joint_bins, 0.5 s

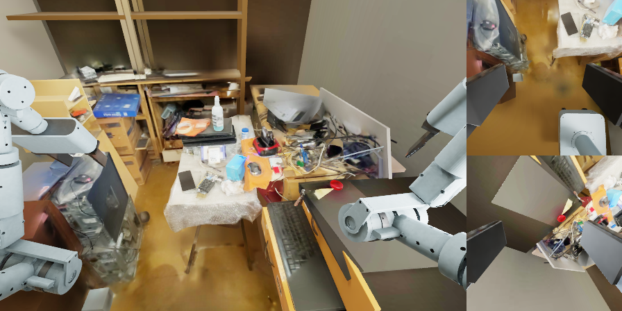R joints -13 107 -89 118 -40 -156 14, 485 -424 548, 39 -4 -92, 62 75 24, 88. L joints -149 -88 103 -113 -7 132 -17, 614 417 456, 48 2 -88, 2 -100 -2, 88. Base. Camera 117 2 835, 81 0 -59, 0 -100 0

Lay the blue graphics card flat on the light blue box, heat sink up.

128 128 128 128 128 128 128 254 128 128 128 128 128 128 128 254 148 130 125
